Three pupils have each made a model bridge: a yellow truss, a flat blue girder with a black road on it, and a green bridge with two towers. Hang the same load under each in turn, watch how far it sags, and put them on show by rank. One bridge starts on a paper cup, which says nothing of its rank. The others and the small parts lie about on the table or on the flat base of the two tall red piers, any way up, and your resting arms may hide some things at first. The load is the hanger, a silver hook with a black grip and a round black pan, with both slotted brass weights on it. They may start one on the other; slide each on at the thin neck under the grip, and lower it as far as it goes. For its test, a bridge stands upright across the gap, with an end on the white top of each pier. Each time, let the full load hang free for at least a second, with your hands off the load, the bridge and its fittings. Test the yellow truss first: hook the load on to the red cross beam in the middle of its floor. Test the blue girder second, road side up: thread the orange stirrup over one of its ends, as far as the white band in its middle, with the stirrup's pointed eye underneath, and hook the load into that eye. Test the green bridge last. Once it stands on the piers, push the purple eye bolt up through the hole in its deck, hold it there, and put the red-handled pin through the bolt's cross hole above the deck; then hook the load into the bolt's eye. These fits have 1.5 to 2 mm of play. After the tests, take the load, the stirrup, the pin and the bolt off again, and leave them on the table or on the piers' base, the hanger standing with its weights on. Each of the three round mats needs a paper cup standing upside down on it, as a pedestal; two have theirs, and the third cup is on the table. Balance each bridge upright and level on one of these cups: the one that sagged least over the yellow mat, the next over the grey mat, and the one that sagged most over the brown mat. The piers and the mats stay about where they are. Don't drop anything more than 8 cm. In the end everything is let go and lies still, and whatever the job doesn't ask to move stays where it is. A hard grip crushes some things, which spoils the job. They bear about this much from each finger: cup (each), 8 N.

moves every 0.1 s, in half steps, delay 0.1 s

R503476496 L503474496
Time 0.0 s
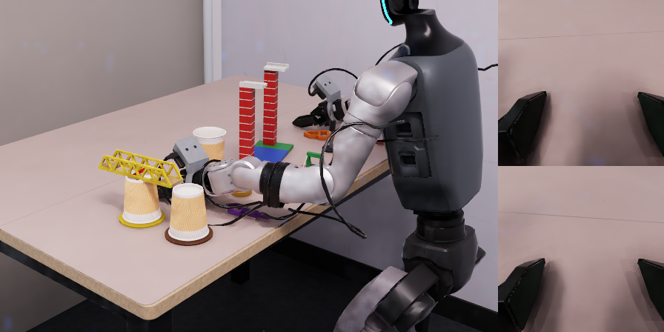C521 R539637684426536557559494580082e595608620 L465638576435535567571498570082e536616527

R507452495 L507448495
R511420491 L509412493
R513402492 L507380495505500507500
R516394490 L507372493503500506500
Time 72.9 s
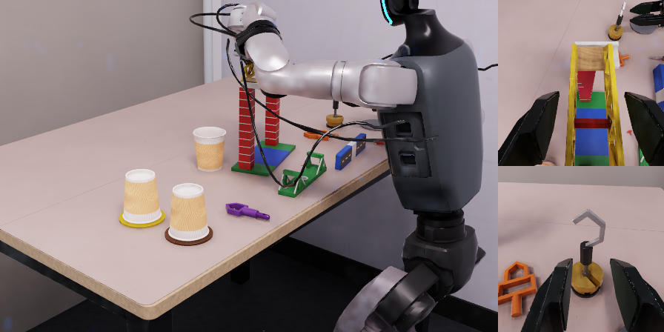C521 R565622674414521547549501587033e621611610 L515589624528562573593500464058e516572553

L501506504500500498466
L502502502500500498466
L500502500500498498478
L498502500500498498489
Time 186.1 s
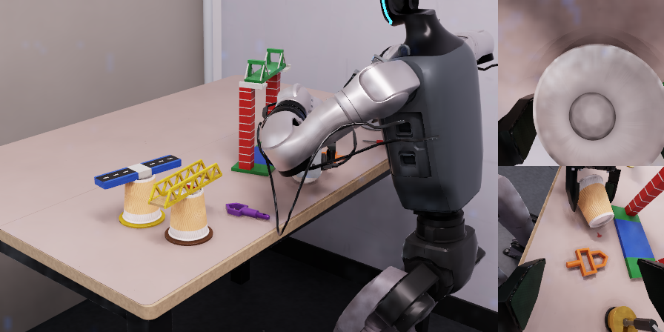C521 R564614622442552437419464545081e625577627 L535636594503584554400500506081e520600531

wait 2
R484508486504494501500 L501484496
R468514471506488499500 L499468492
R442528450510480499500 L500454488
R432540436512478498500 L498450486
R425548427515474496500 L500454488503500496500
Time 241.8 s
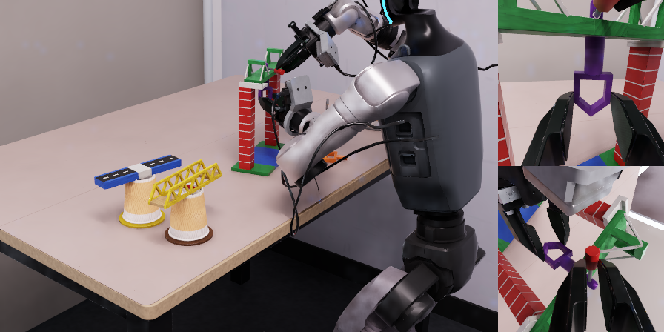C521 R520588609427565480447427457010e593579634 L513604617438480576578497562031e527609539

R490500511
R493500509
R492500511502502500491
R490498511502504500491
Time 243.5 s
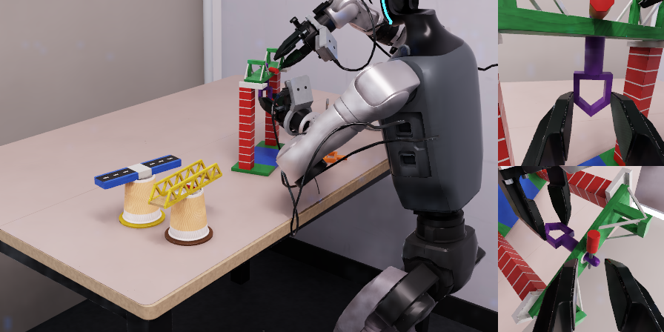C521 R520586615425565486446428457023e594577635 L513604617438480576578497562031e527609539

R530474504 L500506500
R518486501 L500506500500500500518
R508494499 L500506500498500500518
R504500499 L502506498498500500513
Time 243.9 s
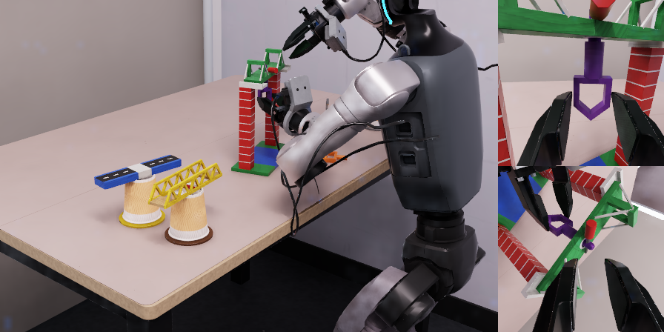C521 R525581616425564485446427457023e597574635 L513604617438479576578496563041e527609539

L500506498
R502502498 L502506500
R502502498 L502504500
hold
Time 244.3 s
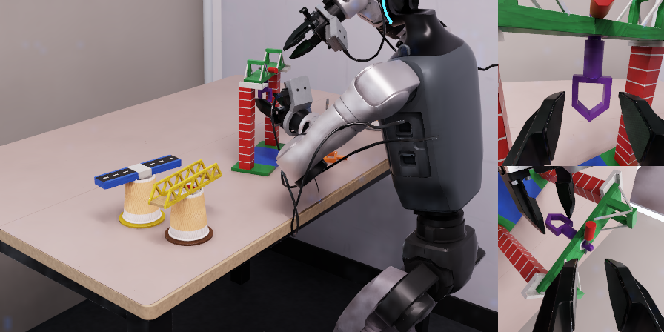C521 R525581616425564484447427457023e598574635 L513604617438480576578497563048e527609539

L510506487
L519508476
L519504480
L517502482
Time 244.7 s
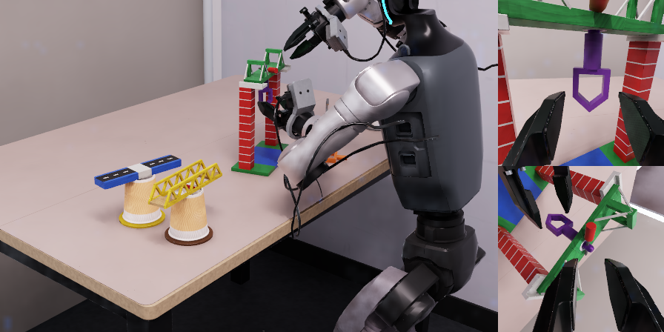C521 R525581616425564484446427457023e598574635 L515605615438480576578497563048e527610537

L517504482
L517506480
L515504482
L510502489
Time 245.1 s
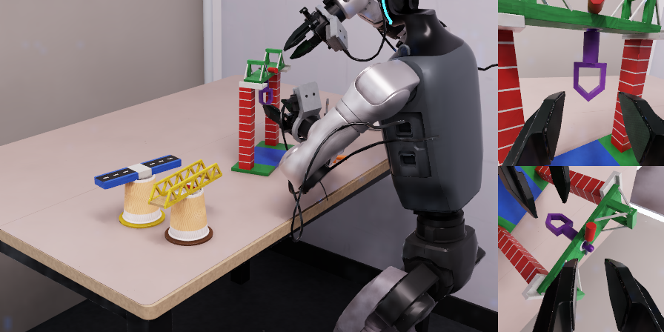C521 R525581616425564484446427457023e598574635 L517606612438480576578497562048e528610535

L510502489
L510504489
L512504486
L512504488
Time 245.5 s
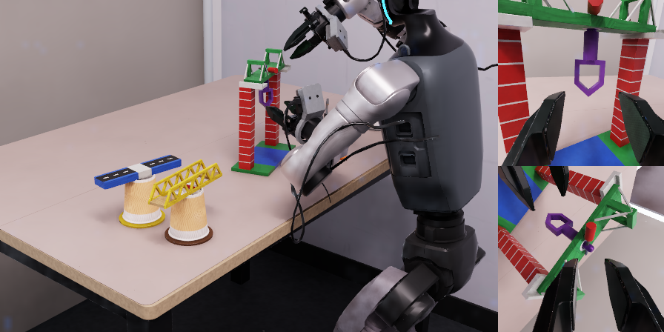C521 R525581616425564484446427457023e598574635 L519606610438480576578497562048e528611534

L509502491
L505502497
hold
hold
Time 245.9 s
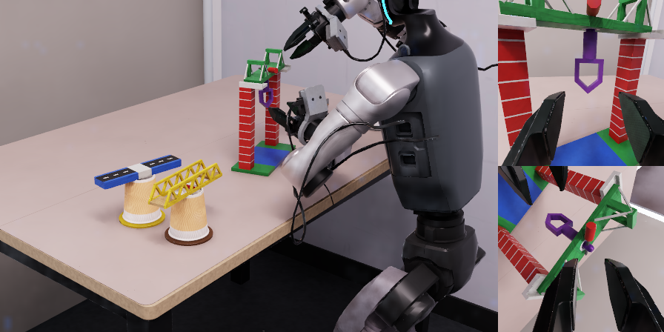C521 R525581616425564484446427457023e598574635 L520606609438480576578497562048e528611533

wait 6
R512514502489508509500 L506502483498508500500
R524528503476516515500 L515502466496516499500
R538540503462526527500 L512502443494528499500
R542538500454532538500 L509500437496536497500
R546538500448538543500 L488498428494538497500
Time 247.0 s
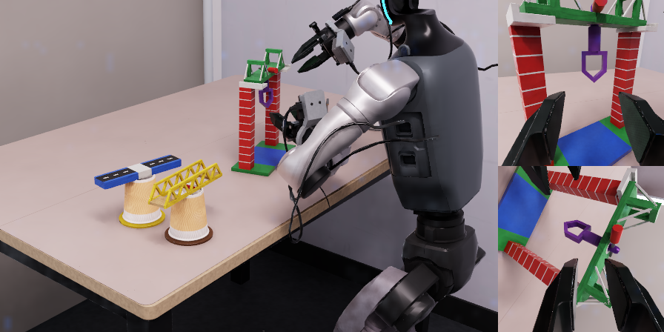C521 R531590617419557483447418480023e610581633 L521608601447483583584501554048e526606523

R542526504449542547500 L476496428495540493500
R539522511451546550500 L459492430491534493500
R540524516451546548500 L455490433491528491500
R540530516452544544506 L459492448491518491500
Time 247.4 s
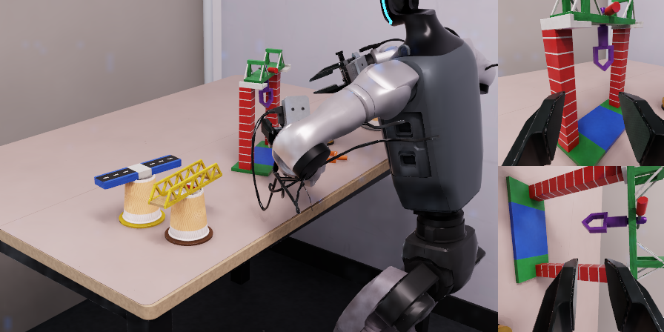C521 R540600619405531493468409526023e628592621 L516607588467489594594504533048e524591509

R540534514452542542506 L463490459495512493500
R539540513450540539507 L475494478499504496500
R539544511446540539500 L482498487
R537544513444538539505 L488500496
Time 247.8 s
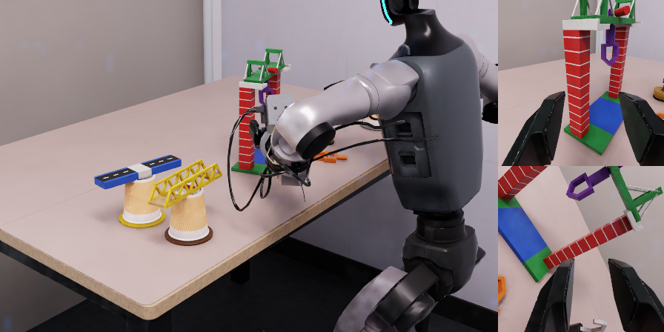C521 R546605624401510513499416555030e636600605 L512606582475493597597501525048e525582505

R534544515440538540500 L490500497
R529544520438540540500 L490502497
R527546524438540540500 L490500499
R520550531436540540500 L490502499
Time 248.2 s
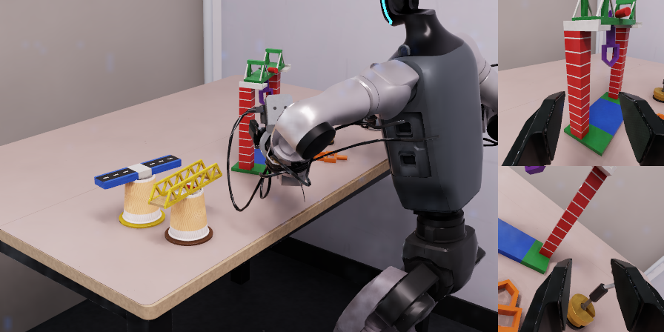C521 R553614630410495542538446575034e635607592 L512606582475493596597501525048e525582505

R515552536436542540500 L494500499
R503544535442536536500
R496540530449530529500
R491530519465520521500
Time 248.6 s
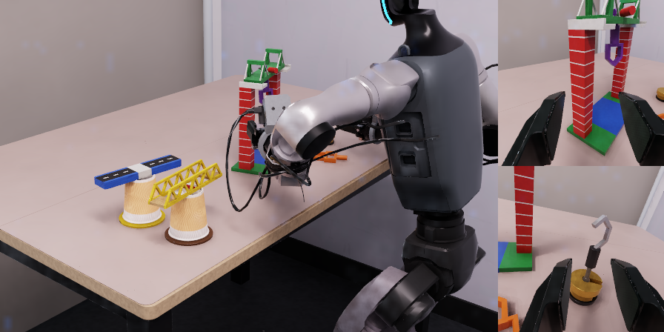C521 R556622639425495566566484573034e628613586 L511606582474493596596501527048e525582505

R492524511474514515500
R494512501487506508500
R495504493493502505500
R493498489
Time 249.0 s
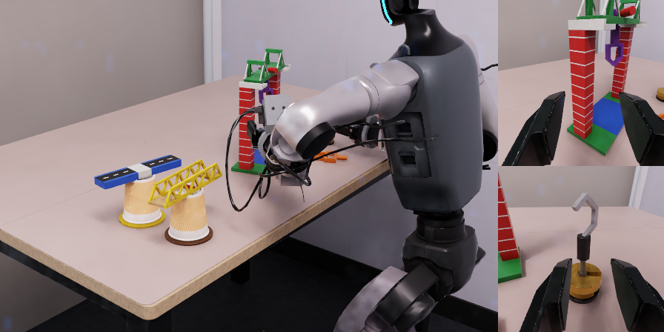C521 R556626643432499573573499568034e624615585 L511606582474493596596501527048e525582505

R494496487
R492496487
R492496487
R494496487
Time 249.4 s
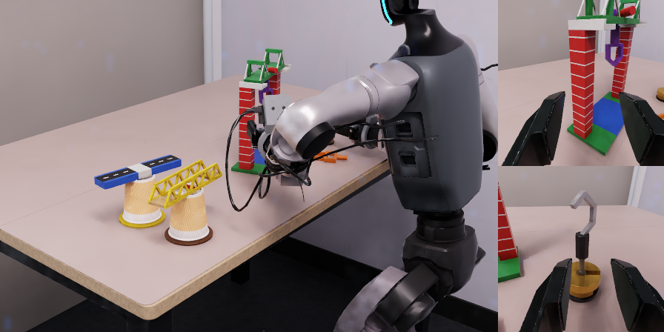C521 R556626643433499574574499567034e624615585 L511606582474493596596501527048e525582505

R495496489
R497496494
hold
hold
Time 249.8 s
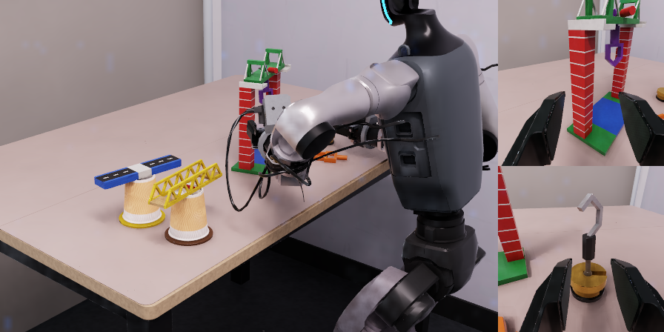C521 R555625641432499573573501568034e623615585 L511606582474493596596501527048e525582505

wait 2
R490502511
R481502520500502498500
R481502524
R487506522
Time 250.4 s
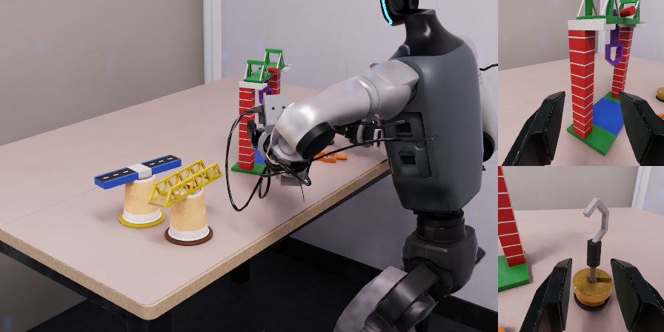C521 R552625643431498573573501569034e622616586 L511606582474493596596501527048e525582505

R489504521
R489504519
R494504515
R494504515
